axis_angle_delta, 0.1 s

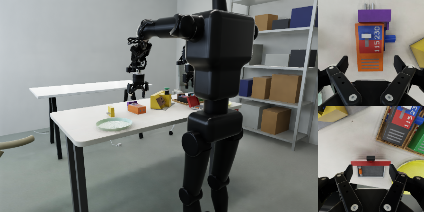R 380 -189 137, -5 -1 -100, 23 -97 0, 78. L 462 187 90, 11 0 -99, 6 -100 0, 85. Camera -728 878 369, 79 -57 -23, -59 -81 0

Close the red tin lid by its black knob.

right position: 0.0 0.0 0.0; gripper: 7.9
left rotation: -0.96 0.17 -0.22 0.1; gripper: 8.6
